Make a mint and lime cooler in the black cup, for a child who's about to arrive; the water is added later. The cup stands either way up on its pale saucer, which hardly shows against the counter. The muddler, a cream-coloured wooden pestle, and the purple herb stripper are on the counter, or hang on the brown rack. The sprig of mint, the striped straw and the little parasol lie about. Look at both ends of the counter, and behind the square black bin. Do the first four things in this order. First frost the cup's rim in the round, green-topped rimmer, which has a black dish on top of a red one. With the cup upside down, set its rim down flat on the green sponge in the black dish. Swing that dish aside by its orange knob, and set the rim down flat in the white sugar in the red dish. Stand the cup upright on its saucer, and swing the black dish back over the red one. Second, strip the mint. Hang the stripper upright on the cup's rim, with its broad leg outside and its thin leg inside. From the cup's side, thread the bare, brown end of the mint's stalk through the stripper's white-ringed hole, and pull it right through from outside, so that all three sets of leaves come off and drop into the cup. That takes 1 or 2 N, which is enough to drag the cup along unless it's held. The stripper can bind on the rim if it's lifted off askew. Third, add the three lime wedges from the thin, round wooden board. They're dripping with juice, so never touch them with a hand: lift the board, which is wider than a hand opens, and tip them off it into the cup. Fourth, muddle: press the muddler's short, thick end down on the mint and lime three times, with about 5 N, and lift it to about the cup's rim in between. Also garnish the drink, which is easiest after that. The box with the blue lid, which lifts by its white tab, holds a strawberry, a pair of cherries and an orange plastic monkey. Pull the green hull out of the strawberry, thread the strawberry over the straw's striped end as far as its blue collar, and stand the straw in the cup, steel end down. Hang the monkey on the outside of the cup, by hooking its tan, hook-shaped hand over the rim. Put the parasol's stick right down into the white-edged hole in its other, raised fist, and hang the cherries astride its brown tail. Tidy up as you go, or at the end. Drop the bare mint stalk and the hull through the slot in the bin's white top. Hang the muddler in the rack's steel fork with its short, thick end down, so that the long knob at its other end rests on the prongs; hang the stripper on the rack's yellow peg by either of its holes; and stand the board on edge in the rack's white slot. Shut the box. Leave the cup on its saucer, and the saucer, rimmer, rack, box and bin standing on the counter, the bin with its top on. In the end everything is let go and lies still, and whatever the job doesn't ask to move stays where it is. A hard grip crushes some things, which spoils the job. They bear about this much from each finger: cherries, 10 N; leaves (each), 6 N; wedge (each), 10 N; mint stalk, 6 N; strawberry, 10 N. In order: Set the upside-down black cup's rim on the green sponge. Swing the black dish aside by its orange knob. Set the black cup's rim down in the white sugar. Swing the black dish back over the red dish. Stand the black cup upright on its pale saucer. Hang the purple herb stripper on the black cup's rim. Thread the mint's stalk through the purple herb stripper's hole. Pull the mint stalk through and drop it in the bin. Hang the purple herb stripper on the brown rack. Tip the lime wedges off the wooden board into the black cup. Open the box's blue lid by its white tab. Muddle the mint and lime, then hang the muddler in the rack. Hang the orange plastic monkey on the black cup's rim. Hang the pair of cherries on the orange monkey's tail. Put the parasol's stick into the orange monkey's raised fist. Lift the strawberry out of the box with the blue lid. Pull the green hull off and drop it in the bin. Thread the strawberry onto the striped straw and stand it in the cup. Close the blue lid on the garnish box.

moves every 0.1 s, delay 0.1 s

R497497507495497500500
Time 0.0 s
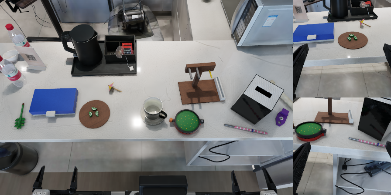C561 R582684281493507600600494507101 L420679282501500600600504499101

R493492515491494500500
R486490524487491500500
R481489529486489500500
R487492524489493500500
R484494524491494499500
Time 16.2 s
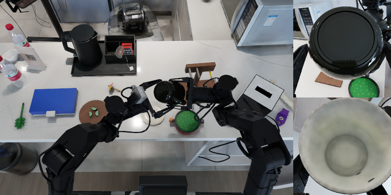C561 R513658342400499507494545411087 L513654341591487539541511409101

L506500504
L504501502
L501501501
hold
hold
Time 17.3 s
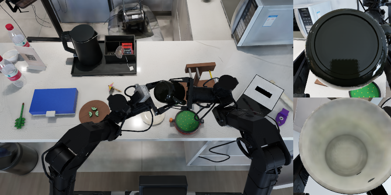C561 R513658342400499507493545411087 L516654342591487539540511409083

L500500500500500500460
R500500499500499500516
R500500499499499500516
R500500500499500500513
R500503500 L500494499
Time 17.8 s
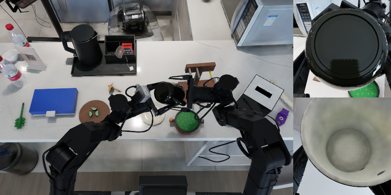C561 R513657342400499506494546411099 L516656342591490539540509409083

R506503499 L500493499
R512502499 L499494499
R525502499 L509504505498500502490
R534502498 L519515510494499506490
R528502500 L518517509494499506490
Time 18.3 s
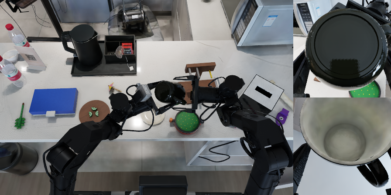C561 R519657341400499505495545411101 L517657344591492540541509409084

R523496492502504499500 L520521505493500507490
R522490482504505499500 L522523506492499508490
R526484476504506499500 L525525505492500509490
R518490484503504499500 L518519502494500506490
R514494484502504499500 L518521501494500507490
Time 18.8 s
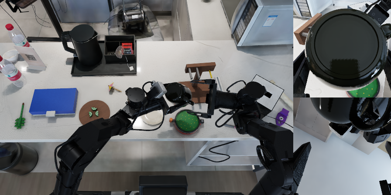C561 R531652335401499512489551415101 L527667347590509542542503409084

R515496480502506499500 L521526501492499510490
R515494479502506499500 L522526500492500510490
R508495488502504499500 L522529496493501511490
R503501497 L521532495493500513490
R501505501 L518527494493500511490
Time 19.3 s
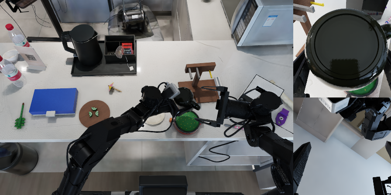C561 R536648327402500518485556419101 L535680348586529542544500410084

R501504501 L516524492494501510490
R501503501 L513522492495501509490
R501504501 L511520492495501509490
R501503501 L509517493496501508490
L507513494497500506490
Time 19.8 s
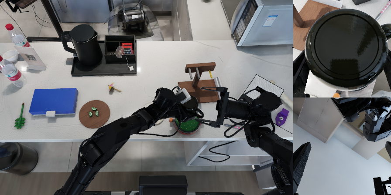C561 R537649327402500519485555418101 L541691345579548538544498410084

L506510494498500505490
L505509494498501504490
L504507494499501503490
L503507495499501503490
L503507495498501504490
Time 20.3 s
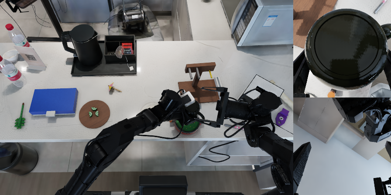C561 R537649327402500519484555418101 L542696343575555536544499410084

L504507495498501504490
L503504496
L502502497
L501500498
L501500498
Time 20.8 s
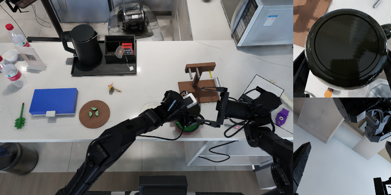C561 R537649327402500519484555418101 L543698342574558535543499410084

L501500498
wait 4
L502511500501500499490
L502520501502500499490
L501523500
L500523499
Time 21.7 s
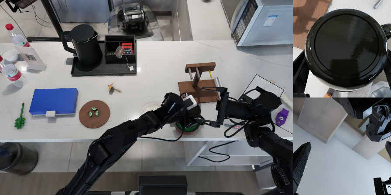C561 R537649327402500519484555418101 L544700342575556536543500410084

L500518500
L500515500
L499513500
L499511500
L500510500
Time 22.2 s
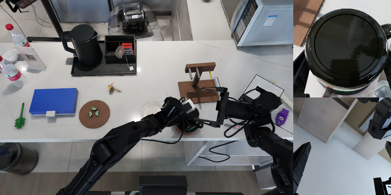C561 R537649327402500519484555418101 L544708342574557536543500410084

L499510500
L499513500
L498515499
L498514499
L498513499
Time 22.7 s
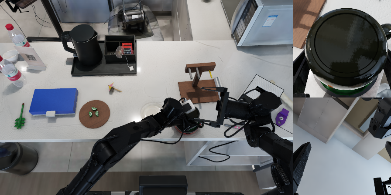C561 R537649327402500519484555418101 L545708342575555537543501410084

L498512499
L497513498
L497513498498500503490
L497513498498500503490
L498511498
L498509499
L498509499
L498509499
L498508499
L498508499
L499508499
L498507499
L498507499
L498507499
L498507499
L498507498
L498507498
L498507499
L498507499
L498507498
L499507498
R498504503505500499460 L499492499
R497509507511500497460 L498477499499500501490
R497509506508499497460 L498475499
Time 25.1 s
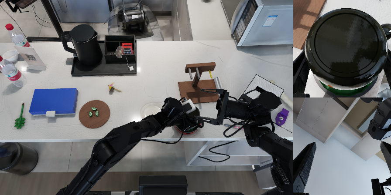C561 R537650328402501519485560421077 L545708342575556536543501410084

R497510506509499496463 L498463501
R497511507516500495476 L498450503503500496490
R497511508515500495491 L485452499504500495490
R497511507512500496500 L475454497506500492490
R498509505511499496500 L468456497506499492490
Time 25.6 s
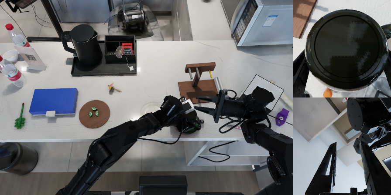C561 R536656332402504521490577438031 L539707339571563532542499409084

R498510505511499496500 L468458495506499493490
R498510505511499496500 L467462492506499494490
R497509505511499496500 L468464492506499493490
R497511506513499495500 L468466491507499493490
R497513507517499494500 L468467490507499493490
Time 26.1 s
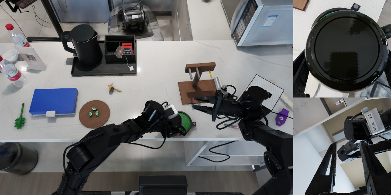C561 R536661335402507521497590457031 L523705332571563531542498409084

R497509505509499497500 L482466495507499493490
R497510504509499496500 L497464502507500493490
R497512505515498494500 L505465507508500492490
R497515505516498494500 L506468507507500493490
R497516506516498493500 L505470506506500493490
